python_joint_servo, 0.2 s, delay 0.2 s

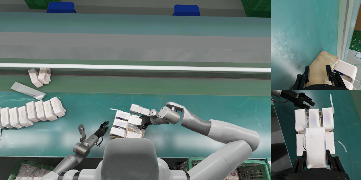R joints 81 58 -87 -129 77 60 7, 304 -41 261, 13 48 -87, 96 -27 -1, 42. L joints 29 48 20 -111 -129 -3 9, 339 171 49, 71 -43 -56, 55 -15 82, 40. Camera 22 1 1258, 44 -1 -90, 1 -100 2
right.servo_j([1.411, 1.016, -1.511, -2.254, 1.343, 1.044, 0.129])
right.gripper.move(0.042)
left.servo_j([0.502, 0.831, 0.346, -1.944, -2.251, -0.045, 0.152])
left.gripper.move(0.040)

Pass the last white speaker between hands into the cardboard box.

right.servo_j([1.313, 0.991, -1.610, -2.211, 1.211, 0.932, 0.102])
right.gripper.move(0.000)
